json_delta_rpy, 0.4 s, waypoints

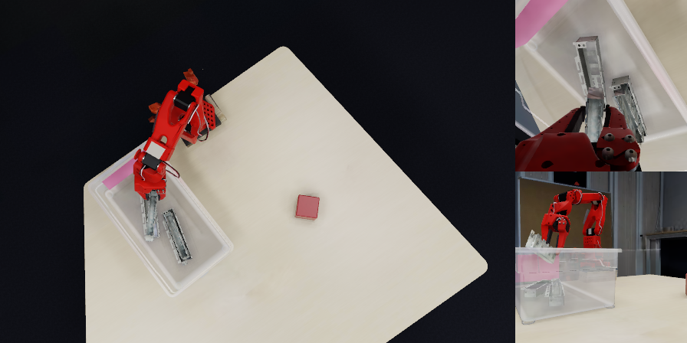R 98 -170 107, 17 -32 -93, 54 82 -18, 19. Camera 378 -87 1436, -15 10 -98, 56 83 0

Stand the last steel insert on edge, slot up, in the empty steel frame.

{"arm": {"position": {"x": -21.3, "y": -7.2, "z": -19.8}, "rotation": {"roll": 5.7, "pitch": 6.1, "yaw": 6.1}, "grip": 0.03}}
